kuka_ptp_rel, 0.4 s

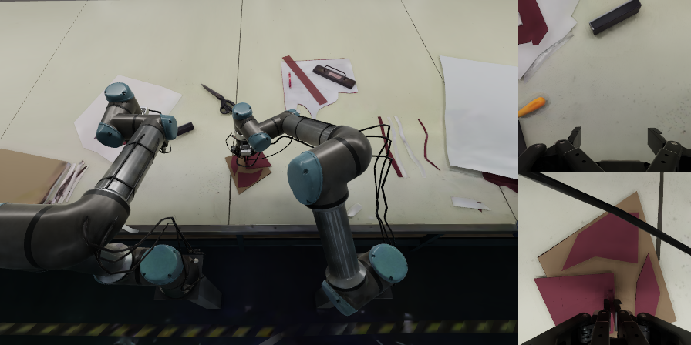R joints 120 -53 86 -123 -90 27, 522 108 34, 0 0 -100, -6 100 0, 7. L joints 88 -95 114 -109 -90 178, 439 470 206, 0 0 -100, 1 -100 0, 88. Camera -196 38 1083, 52 1 -85, 0 -100 -1

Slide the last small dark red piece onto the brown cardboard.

R: PTP_REL {A1 0.31, A2 0.03, A3 0.03, A4 -0.39, A5 -0.24, A6 0.09}
R: GRIP(0.1)
L: GRIP(87.3)
